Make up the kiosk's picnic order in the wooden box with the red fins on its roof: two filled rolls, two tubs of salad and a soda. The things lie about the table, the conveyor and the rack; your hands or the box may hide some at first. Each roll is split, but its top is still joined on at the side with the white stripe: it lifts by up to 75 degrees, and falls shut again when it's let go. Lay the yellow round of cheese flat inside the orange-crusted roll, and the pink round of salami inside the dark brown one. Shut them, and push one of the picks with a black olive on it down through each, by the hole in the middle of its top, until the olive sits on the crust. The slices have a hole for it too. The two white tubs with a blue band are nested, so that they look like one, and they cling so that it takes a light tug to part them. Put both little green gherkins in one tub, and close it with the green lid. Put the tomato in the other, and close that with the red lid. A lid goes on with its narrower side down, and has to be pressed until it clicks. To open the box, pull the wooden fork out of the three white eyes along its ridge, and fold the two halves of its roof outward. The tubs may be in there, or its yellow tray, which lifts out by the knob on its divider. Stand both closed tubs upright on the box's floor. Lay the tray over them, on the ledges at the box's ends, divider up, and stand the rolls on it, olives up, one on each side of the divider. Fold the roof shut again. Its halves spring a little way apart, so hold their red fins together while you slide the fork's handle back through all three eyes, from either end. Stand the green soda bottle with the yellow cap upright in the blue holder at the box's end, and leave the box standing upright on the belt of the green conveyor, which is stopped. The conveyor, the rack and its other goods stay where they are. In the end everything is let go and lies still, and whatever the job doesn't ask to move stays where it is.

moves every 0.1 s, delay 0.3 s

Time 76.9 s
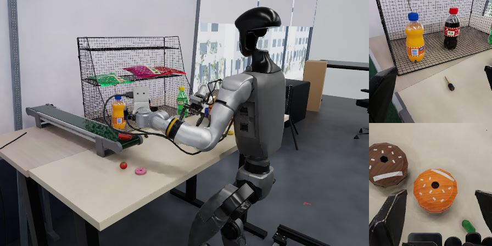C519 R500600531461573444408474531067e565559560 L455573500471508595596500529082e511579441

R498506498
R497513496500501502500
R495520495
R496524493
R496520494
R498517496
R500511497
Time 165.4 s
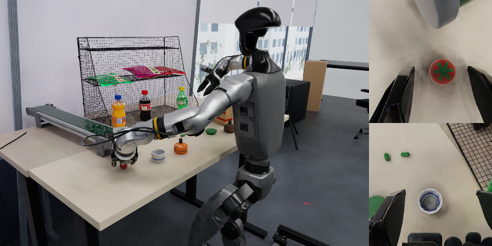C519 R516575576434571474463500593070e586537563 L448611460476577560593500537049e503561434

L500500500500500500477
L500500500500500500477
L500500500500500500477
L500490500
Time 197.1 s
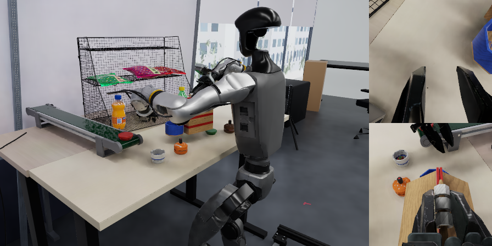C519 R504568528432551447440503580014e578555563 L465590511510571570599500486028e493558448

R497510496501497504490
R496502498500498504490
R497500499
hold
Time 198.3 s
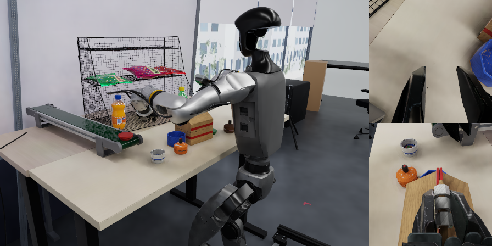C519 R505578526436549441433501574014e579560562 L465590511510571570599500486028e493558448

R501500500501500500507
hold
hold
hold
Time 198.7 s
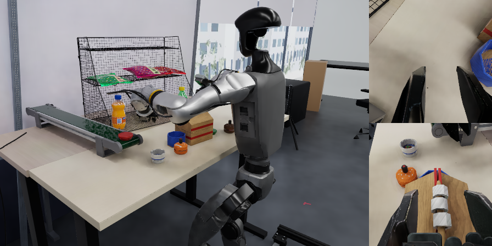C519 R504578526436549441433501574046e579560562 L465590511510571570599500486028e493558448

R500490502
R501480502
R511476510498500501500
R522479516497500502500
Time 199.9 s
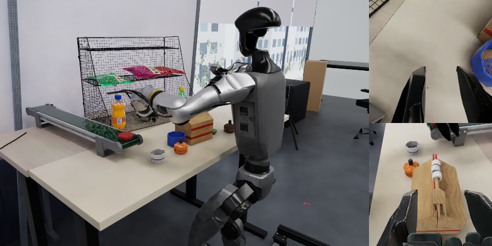C519 R520568540433544440434501575046e597551560 L465590511510571570599500486028e493558448

R501503502
R501502501
R500502501
R501502501
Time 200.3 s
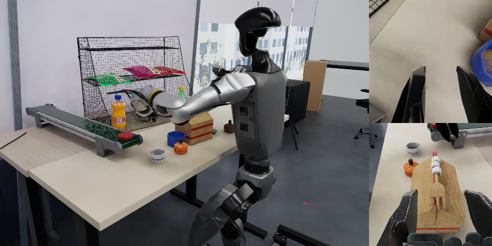C519 R521569541432541439433499574046e599552559 L465590511510571570599500486028e493558448

hold
hold
hold
hold
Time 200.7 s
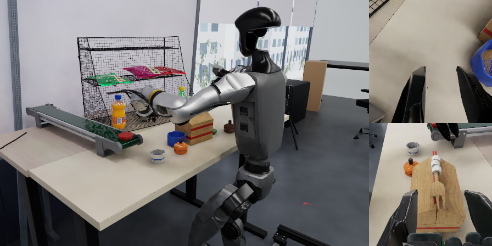C519 R521569541432541439433500574046e599552559 L465590511510571570599500486028e493558448

R497505497
R493511493500499500500
R490517490
R489520489
R491518491
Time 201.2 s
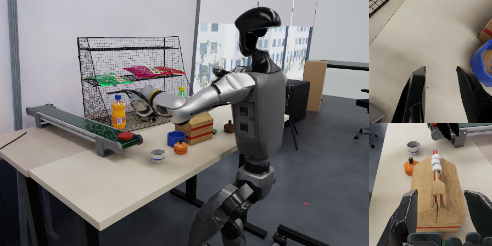C519 R521570540432541439433500574046e599553559 L465590511510571570599500486028e493558448

R493514493
R496508496
R498504498
hold
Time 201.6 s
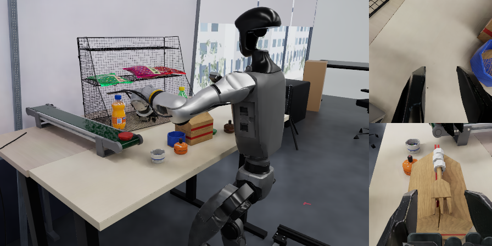C519 R518576537433541438432500574046e596557559 L465590511510571570599500486028e493558448

hold
R499499498
R499499498
hold
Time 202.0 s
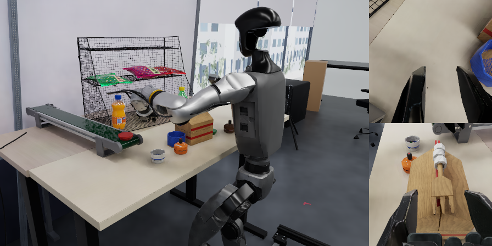C519 R517578537433541438432500574046e595558559 L465590511510571570599500486028e493558448

hold
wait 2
R500500500500499500460
R500500500500499500460
R500500501500500500468
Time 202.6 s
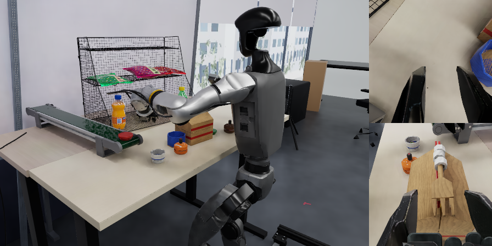C519 R517578536433541438432500574046e595559559 L465590511510571570599500486028e493558448

R500500501500500500482
R500500501500500500482
R500500501500500500482
R507500506
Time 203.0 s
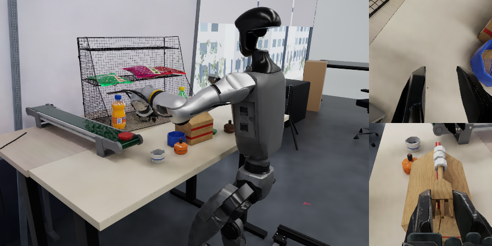C519 R517577536433541438432500573020e595559559 L465590511510571570599500486028e493558448

R513500512
R519499517
R520499519
R521499520
R520498520
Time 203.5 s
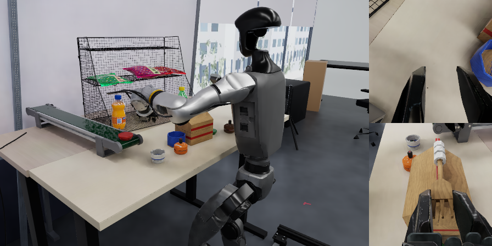C519 R520578539433541438432499573020e597557559 L465590511510571570599500486028e493558448

R512497512
R504494505
R500496501
R501497501
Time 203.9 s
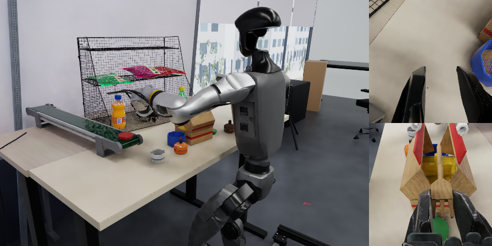C519 R527579546434543439432500573020e602555557 L465590511510571570599500486028e493558448

R500498501
R500498500
hold
hold
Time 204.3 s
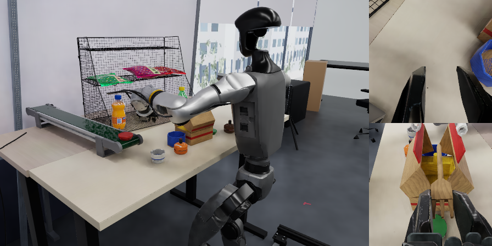C519 R528578546433542439432499573020e602554557 L465590511510571570599500486028e493558448

hold
hold
hold
R508498507
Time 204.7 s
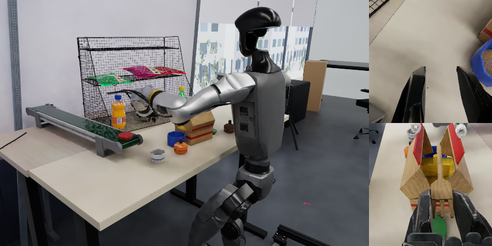C519 R527578546433541438432499573020e603554557 L465590511510571570599500486028e493558448

R515495513
R521496522500502500490
R523496527500504501490
R519508532500511500490
R514519534501517500490
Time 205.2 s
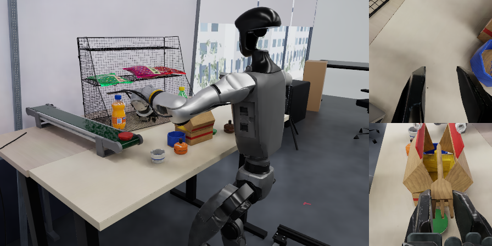C519 R531577549433542438432500574020e604553556 L465590511510571570599500486028e493558448

R511530538501524499490
R511537542502529498490
R512540544502530497490
R513541544502530497490
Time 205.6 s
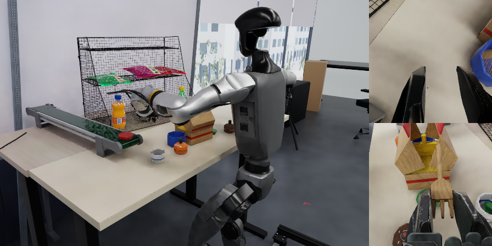C519 R538583561423541451447503585020e608553553 L465590511510571570599500486028e493558448

R512543535501523497490
R511545526501516497490
R507543514501508497490
R505540506502503497490
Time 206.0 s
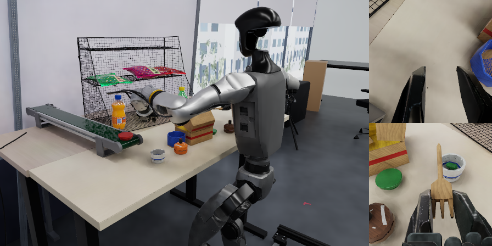C519 R541594575412543478477503597020e610559550 L465590511510571570599500486028e493558448

R504532500501500496490
R504526498501499496490
R504515497500498497490
R502509497
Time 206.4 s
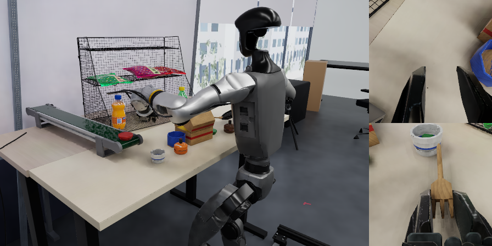C519 R543609580411543489489502599020e606568549 L465590511510571570599500486028e493558448

R501505496
R500504496
R500504496
R500503496
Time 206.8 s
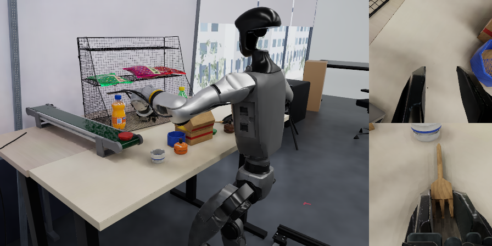C519 R544612581411544489489502599020e604570549 L465590511510571570599500486028e493558448

R500502497
R500502498
hold
hold
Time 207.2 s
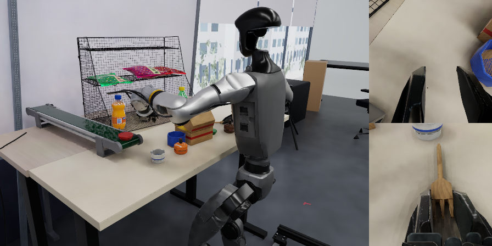C519 R544612580411545488488502599020e604570549 L465590511510571570599500486028e493558448

hold
hold
R500501500500500499528
R500501500500500499528
R500501500500501500522
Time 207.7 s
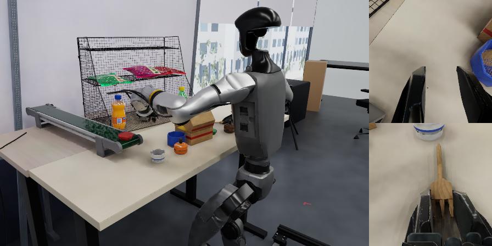C519 R543612580411545488487502599020e604570549 L465590511510571570599500486028e493558448

R501501501500501500505
R501501501
R501501501
hold
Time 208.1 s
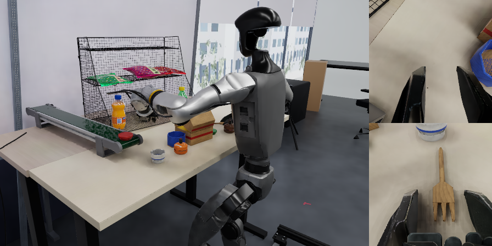C519 R543612579412545487486502599046e604570549 L465590511510571570599500486028e493558448

R504495501
R507489501
R510480501
R509471502
R506467503500500503500
R504468504501500504500
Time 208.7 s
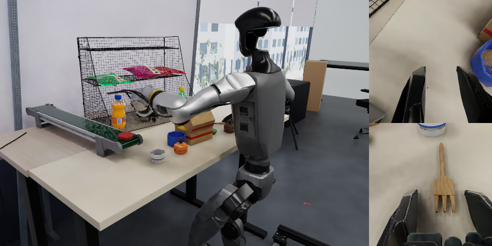C519 R546612579413548487486503599046e606568548 L465590511510571570599500486028e493558448

R500478503500500504500
R497485503501500504500
R497491502501500503500
R497493502
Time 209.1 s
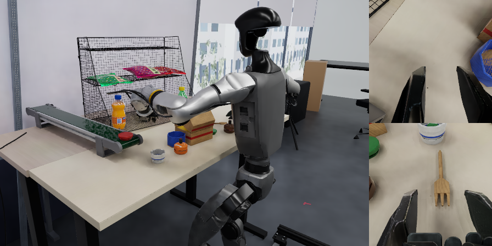C519 R550604580413548487487503599046e611562548 L465590511510571570599500486028e493558448

R497493502
R497493502
R498494502
R499496501
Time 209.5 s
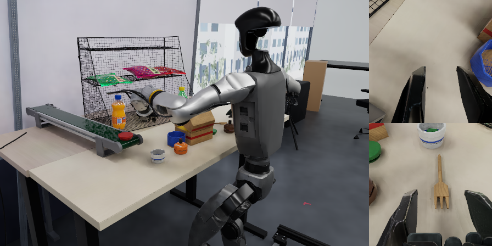C519 R550602580413547487487503599046e611561548 L465590511510571570599500486028e493558448

hold
hold
hold
hold
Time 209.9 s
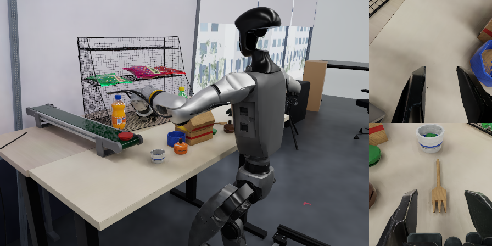C519 R549601580412546487487502599046e611561549 L465590511510571570599500486028e493558448

R492497498498498498460 L505491502505501499471
R483492496497496497460 L510483503510501498471
R470486490494492494468 L519468507518502497485
R463483486491490492488 L525458510524503497500
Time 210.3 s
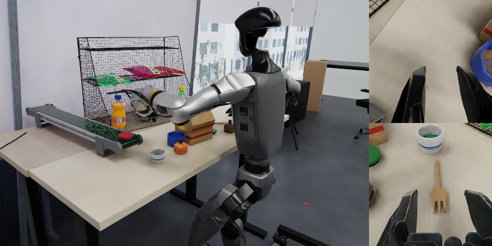C519 R549601580412546487486502599039e611560549 L465590511510570570599500486022e494558447

R459478477488486489500 L535457515523505497500
R459476470486483486500 L541460517520506497500
R465477461484480483500 L551469519510508499500
R470478457483480481500 L558479520501508500500
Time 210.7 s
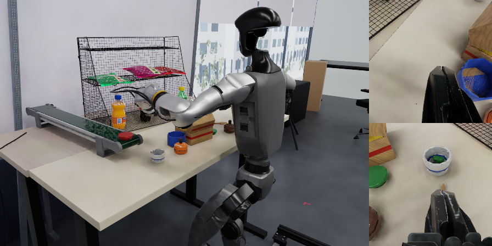C519 R537593578416549476476507597000e605557554 L472581513514555582599499484000e496559443

R475478453484479480500 L553485516488507502500
R477478453484479480500 L543488512480505504500
R484480453486481480500 L531501505476502504500
R487479452487483482500 L522511500476500502500
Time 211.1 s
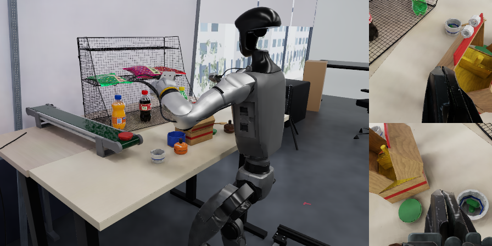C519 R521579562436553444453531583000e589553562 L491568522522546586596503474000e495558444

R494482456491486486500 L513526497482499501500
R497485460492489489500 L508536497486499500500
R500492466495491492500 L502536498493499500500
R500496468495492494500 L500529500497500500500e503506492
